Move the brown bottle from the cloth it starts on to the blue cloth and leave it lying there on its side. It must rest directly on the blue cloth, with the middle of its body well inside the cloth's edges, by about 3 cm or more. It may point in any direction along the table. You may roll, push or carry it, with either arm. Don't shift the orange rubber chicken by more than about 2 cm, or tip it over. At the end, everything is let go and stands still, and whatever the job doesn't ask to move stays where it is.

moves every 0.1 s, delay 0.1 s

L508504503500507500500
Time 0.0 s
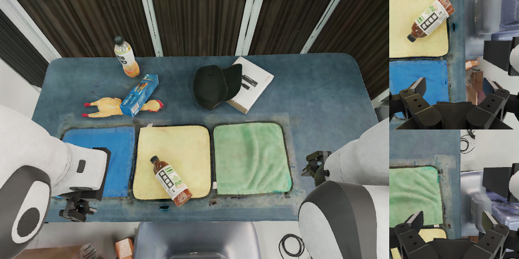C566 R559637269498600496496496400085e557549154 L437638273501600496497496400085e431549158

L516509507501514500500
L527516512501519500500
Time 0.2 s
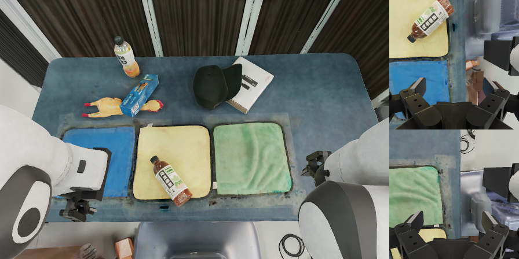C566 R559637269498600496496496400085e557549154 L438638273501600496494496400085e431549158

L535523515500521500500
L532524513499518500500
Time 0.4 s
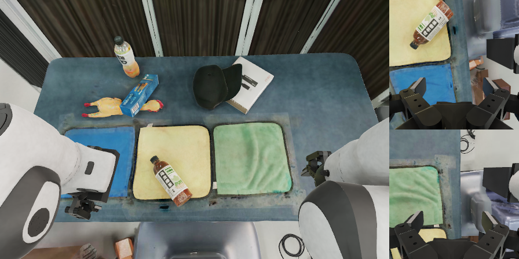C566 R559637269498600496496496400085e557549154 L442639275501600498485498401085e430548160

L533527513499517500500
L534528514499516500500
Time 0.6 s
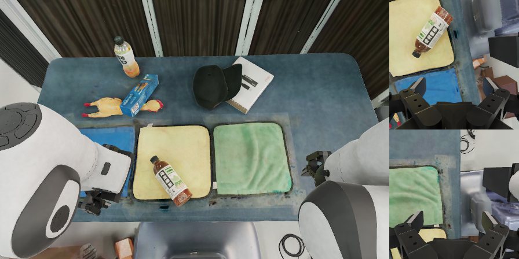C566 R559637269498600496496496400085e557549154 L448643277500600498474498404085e429546165

L535528515499516499500
L538531516499516499500
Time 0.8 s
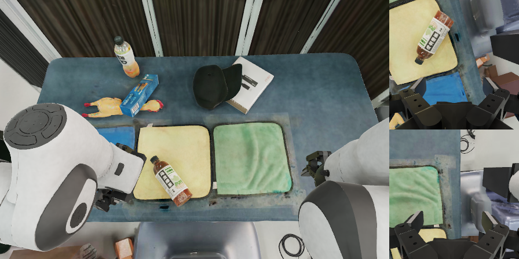C566 R559637269498600496496496400085e557549154 L451646279499600499468498405085e429545168

L538533516499517499500
L537533517499516499500
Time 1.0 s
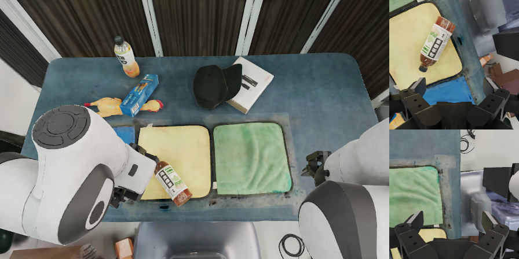C566 R559637269498600496496496400085e557549154 L456650281499600499461499408085e430544173

L536536516498516499500
L535538516498516499500
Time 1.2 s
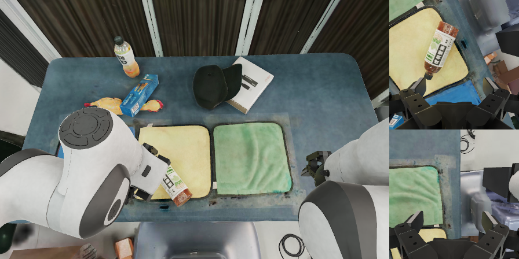C566 R559637269498600496496496400085e557549154 L461654283499600500453499412085e431543178

L532538515498516499500
L523529511498512499500
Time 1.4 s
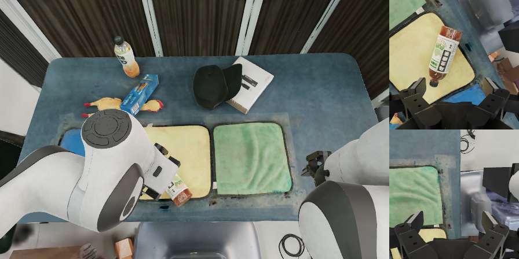C566 R559637269498600496496496400085e557549154 L466659285499600500446499416085e432542184

L518528509498511499500
L514525508499511499500
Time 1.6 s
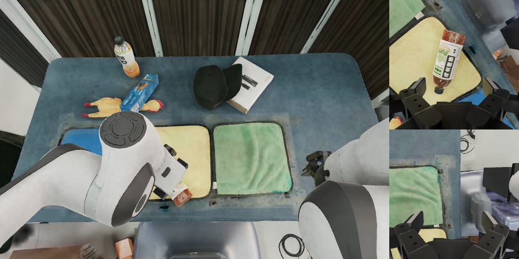C566 R559637269498600496496496400085e557549154 L469664286499600500441499419085e434541190

L512524507500512499500
L511523506499511499500
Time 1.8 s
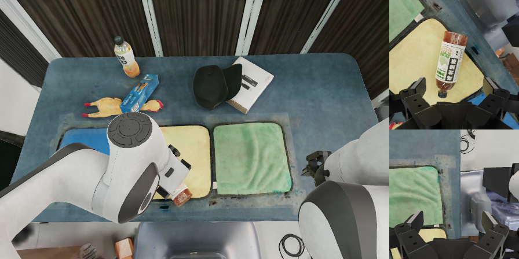C566 R559637269498600496496496400085e557549154 L471667287499600500437499422085e435541193

L508519504499509499500
L506517503499509499500
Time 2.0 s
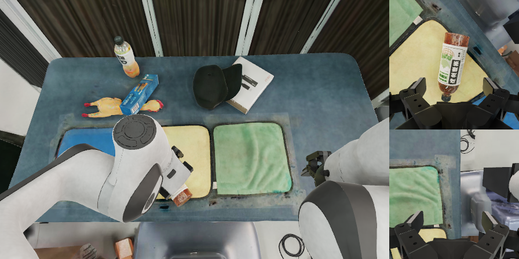C566 R559637269498600496496496400085e557549154 L472670288500600500432500426085e436542197

L505515503500509499500
L504514502500509500500
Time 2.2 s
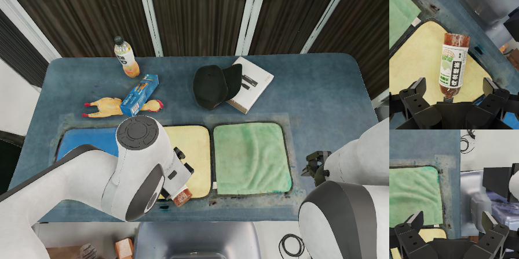C566 R559637269498600496496496400085e557549154 L473671288500600500430500428085e437542198

L504514502500509500500
L503514501500509500500
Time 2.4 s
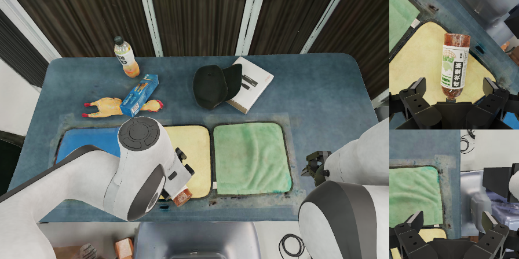C566 R559637269498600496496496400085e557549154 L473673288500600500427500431085e437542200

L502514501500509500500
L501511500499506500500
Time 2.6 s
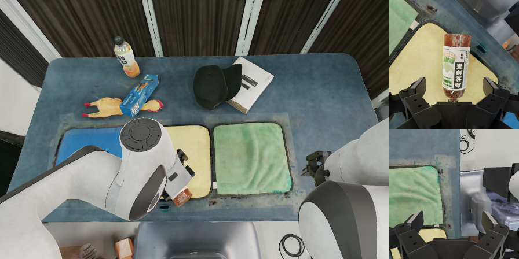C566 R559637269498600496496496400085e557549154 L474674289500600500425500434085e438542201

L500509500499504500500
L500506500
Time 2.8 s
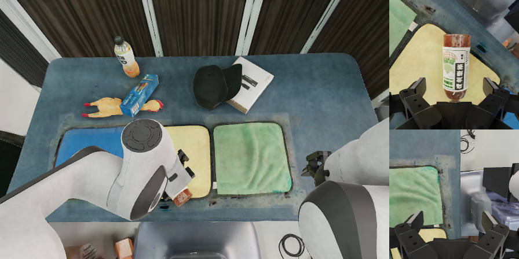C566 R559637269498600496496496400085e557549154 L474675289500600500423500436085e438542202

L500505500
L500504500
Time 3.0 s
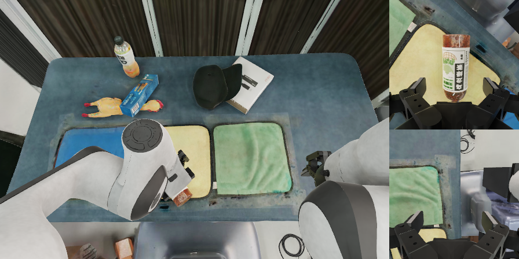C566 R559637269498600496496496400085e557549154 L474676288500600500423500436085e438542202

L500504500
L500504500
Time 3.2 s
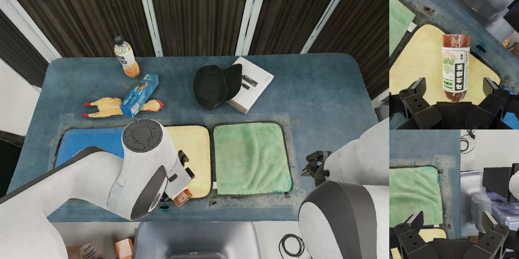C566 R559637269498600496496496400085e557549154 L474676288500600500422500437085e438542202

L500503500
L500502500
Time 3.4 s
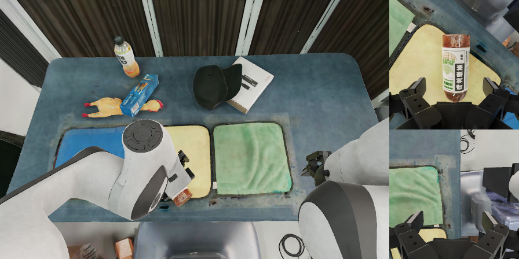C566 R559637269498600496496496400085e557549154 L474676288500600500422500437085e438542203

hold
hold
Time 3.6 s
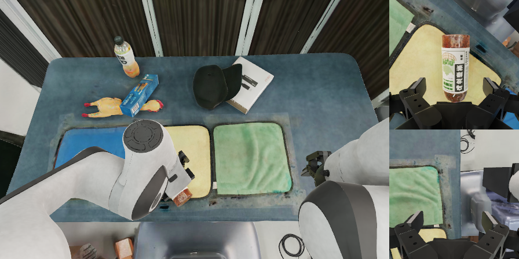C566 R559637269498600496496496400085e557549154 L474677288500600500422500438085e438542203

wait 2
L499510501
L499520502
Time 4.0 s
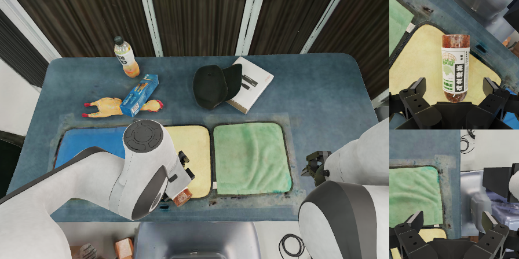C566 R559637269498600496496496400085e557549154 L474677288500600500422500438085e438542203

L498535501
L497546500
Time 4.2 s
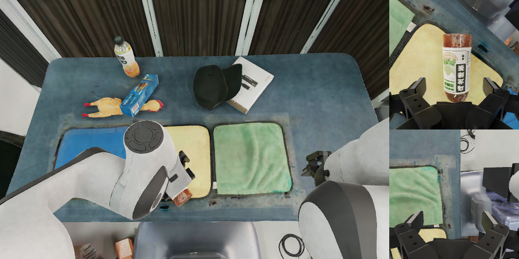C566 R559637269498600496496496400085e557549154 L474679289501600500422501438085e439543205

L496539498
L495539498
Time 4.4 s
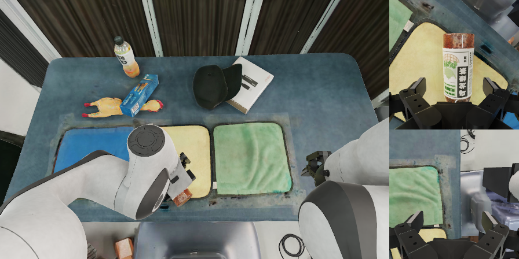C566 R559637269498600496496496400085e557549154 L475685289501600500422501438085e441544210

L495535499
L495532500
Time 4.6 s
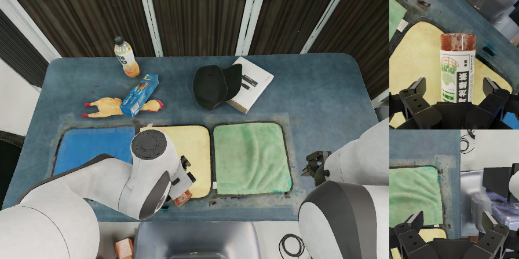C566 R559637269498600496496496400085e557549154 L475690289501600499422501437085e442545215

L495529500
L495526500
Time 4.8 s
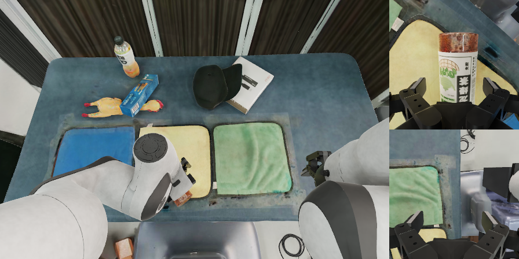C566 R559637269498600496496496400085e557549154 L475696289501600499422501438085e444547220

L496521501
L497517502
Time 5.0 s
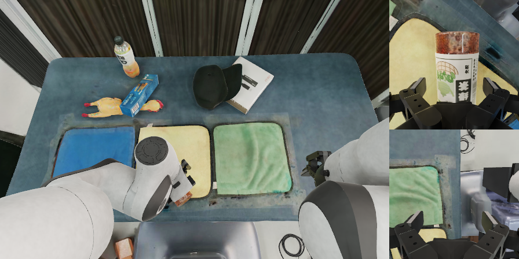C566 R559637269498600496496496400085e557549154 L474699288501600499422501438085e444548222

L497512502
L497510502
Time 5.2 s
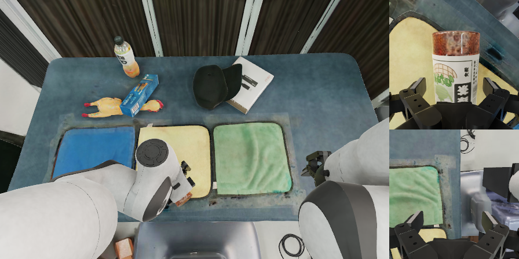C566 R559637269498600496496496400085e557549154 L474702288501600499421501438085e445549225

L497510502
L497510501
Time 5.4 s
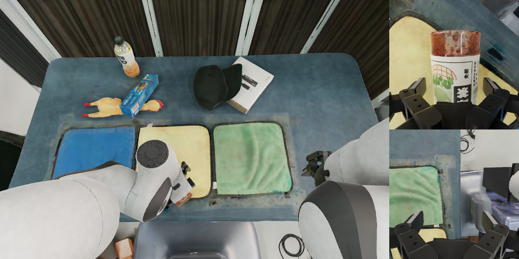C566 R559637269498600496496496400085e557549154 L474702288501600499421501438085e445550226

L498511500
L498508501
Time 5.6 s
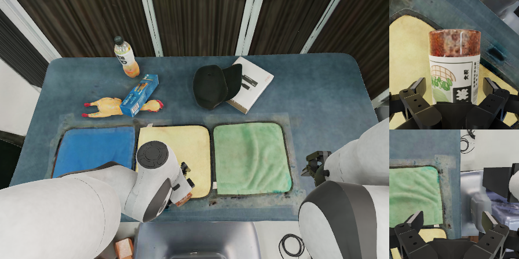C566 R559637269498600496496496400085e557549154 L474704288501600499421501438085e446550227

L498506501
L498503502
